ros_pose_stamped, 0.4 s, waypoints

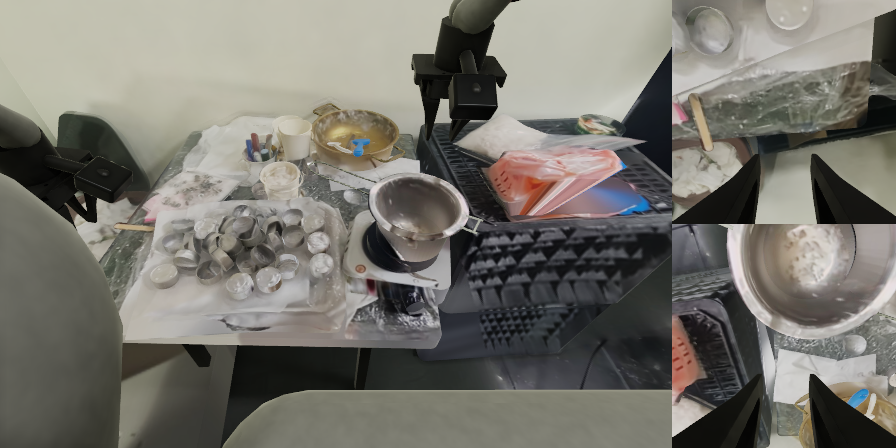R 479 -86 209, 0 0 -100, 8 100 0, 30. L 381 411 123, 0 0 -100, -99 16 0, 32. Base. Camera 64 61 450, 70 0 -72, 0 -100 0
right_pose: {position: {x: 0.4794, y: -0.0856, z: 0.2092}, orientation: {x: 0.041, y: 0.999, z: -0.002, w: 0.002}}
right_gripper: {position: 0.0297}
left_pose: {position: {x: 0.3813, y: 0.4111, z: 0.1233}, orientation: {x: -0.647, y: 0.763, z: 0.001, w: 0.002}}
left_gripper: {position: 0.0322}
base: {forward: 0.0000, left: 0.0000, turn_left: 0.000}

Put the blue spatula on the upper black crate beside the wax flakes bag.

right_pose: {position: {x: 0.4793, y: -0.0857, z: 0.2092}, orientation: {x: 0.041, y: 0.999, z: -0.003, w: 0.002}}
right_gripper: {position: 0.0298}
left_pose: {position: {x: 0.3813, y: 0.4110, z: 0.1232}, orientation: {x: -0.646, y: 0.763, z: 0.001, w: 0.002}}
left_gripper: {position: 0.0324}
base: {forward: 0.0189, left: 0.0035, turn_left: 0.000}
